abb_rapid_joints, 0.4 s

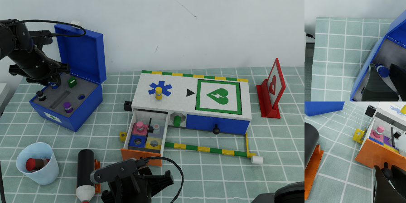R joints 78 129 -73 -80 60 111, 278 73 41, 89 -1 -46, 15 -94 30, 18. L joints 4 124 -100 -1 50 1, 514 317 87, 38 0 -92, 0 -100 0, 27. Camera 10 22 557, 66 3 -75, 0 -100 -4
T_ROB_R: MoveAbsJ [77.7,128.8,-72.6,-79.8,59.8,110.5], vmax, fine, tool0;
T_ROB_R: g_MoveTo 17.9;
T_ROB_L: MoveAbsJ [3.6,124.2,-100.1,-0.9,49.7,0.7], vmax, fine, tool0;
T_ROB_L: g_MoveTo 27.4;

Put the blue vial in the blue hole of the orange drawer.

T_ROB_R: g_MoveTo 0.0;
T_ROB_L: MoveAbsJ [3.6,124.2,-99.6,-0.9,49.6,0.7], vmax, fine, tool0;
T_ROB_L: g_MoveTo 28.5;
